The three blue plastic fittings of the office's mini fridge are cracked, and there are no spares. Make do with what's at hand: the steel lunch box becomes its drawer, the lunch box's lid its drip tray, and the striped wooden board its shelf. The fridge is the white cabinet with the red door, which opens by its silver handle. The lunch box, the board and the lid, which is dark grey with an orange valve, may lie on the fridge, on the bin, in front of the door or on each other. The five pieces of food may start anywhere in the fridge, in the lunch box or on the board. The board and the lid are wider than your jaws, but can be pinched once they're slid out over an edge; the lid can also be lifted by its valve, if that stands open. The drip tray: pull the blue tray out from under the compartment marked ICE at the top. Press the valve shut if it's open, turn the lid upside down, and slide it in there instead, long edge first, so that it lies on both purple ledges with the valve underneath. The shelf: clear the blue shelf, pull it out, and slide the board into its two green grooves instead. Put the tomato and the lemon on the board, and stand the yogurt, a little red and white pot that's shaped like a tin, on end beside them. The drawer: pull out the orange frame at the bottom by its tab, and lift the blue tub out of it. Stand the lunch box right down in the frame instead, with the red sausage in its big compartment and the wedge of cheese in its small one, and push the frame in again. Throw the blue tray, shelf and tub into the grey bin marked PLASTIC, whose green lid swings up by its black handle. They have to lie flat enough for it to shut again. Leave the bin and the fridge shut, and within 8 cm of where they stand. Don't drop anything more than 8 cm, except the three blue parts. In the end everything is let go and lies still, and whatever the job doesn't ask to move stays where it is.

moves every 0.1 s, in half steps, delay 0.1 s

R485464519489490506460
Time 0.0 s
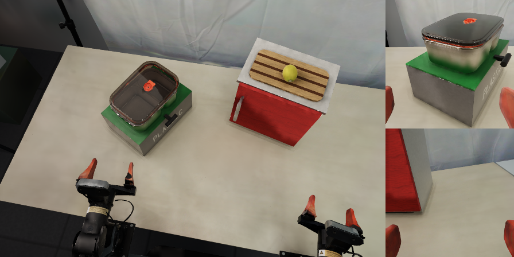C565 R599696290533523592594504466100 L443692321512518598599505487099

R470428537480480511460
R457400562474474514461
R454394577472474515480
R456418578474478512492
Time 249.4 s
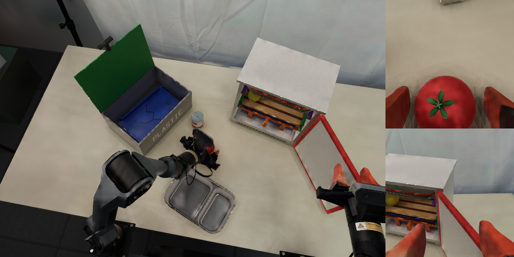C565 R594652303518529594598497482052 L517736351550567555575499433069

L500500500502500500495
L500500500502500500495
L500500500500502500491
L500502498500502500491
L500502498498500500491
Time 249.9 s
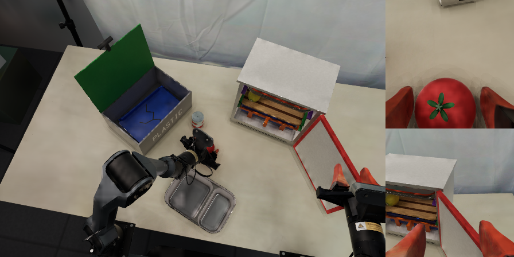C565 R594652303518529594598497482052 L518736351551566555574499433058

L500502498498500500491
L498502498498500500491
L498502498500500502491
L498502498500500502491
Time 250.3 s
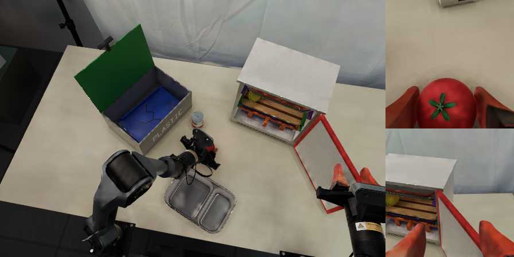C565 R594652303518529594598497482052 L518736351551566555574499433050

L500502498500500502495
L500502498500500500495
L515464504504500497495
L530424509507502495506
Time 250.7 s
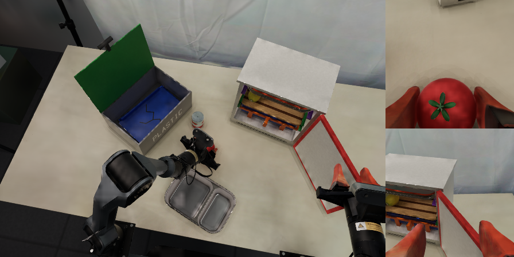C565 R594652303518529594598497482052 L517735351551566555574499433049

L554416520514504488500
L575422524519504483500
L581440523519504483500
L559460517516502487500
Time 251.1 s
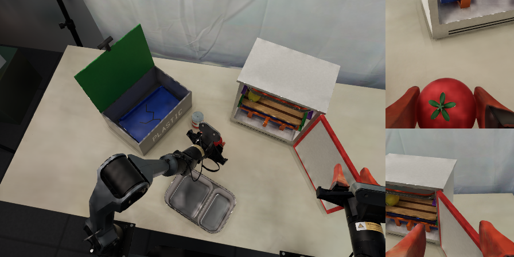C565 R594652303518529594598497482052 L527724354556559559573499431049

L559464517516502487500
L567460515518502485500
L580450517521504480500
L561458512518502485500
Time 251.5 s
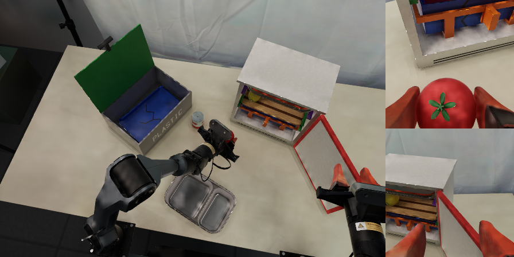C565 R594652303518529594598497482052 L537720357561550562571500430049

L560456510518502485500
L566452509519500483500
L578444507523500480500
L558454507517500483500
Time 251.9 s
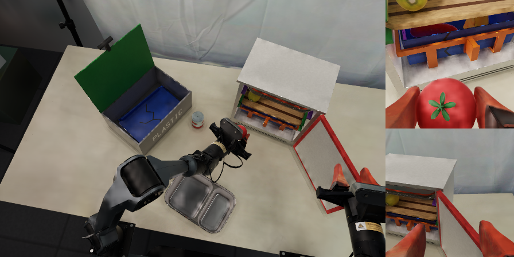C565 R594652303518529594598497482052 L548714358565539565571500429049

L571444500521500480500
L592432495526498473500
L611418488531496467500
L618412479533496464500
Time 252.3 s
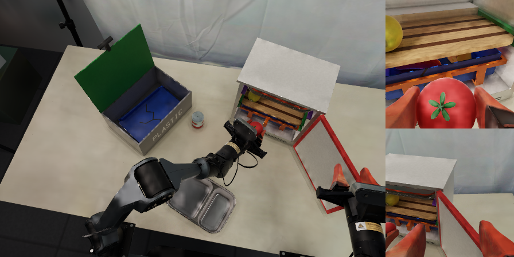C565 R594652303518529594598497482052 L562706357569523569571500429049

L602432502524494474500
L583450527517494481500
L563468538510496488500
L550482546505496495500
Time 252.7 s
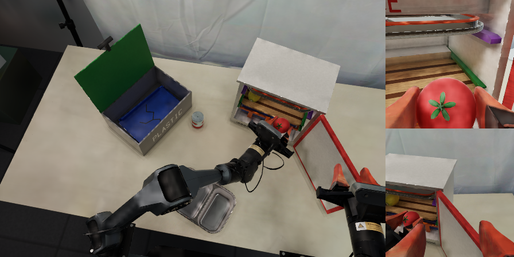C565 R594652303518529594598497482052 L579698358570506571572499430049

L542490548
L536492547
L527492538
L521494531
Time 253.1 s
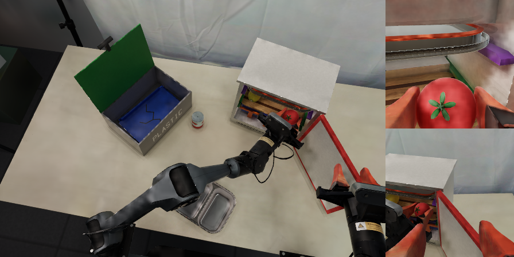C565 R594652303518529594598497482052 L585698365569506572572499431049

L518494523
L515496520
L513494518
L511494518
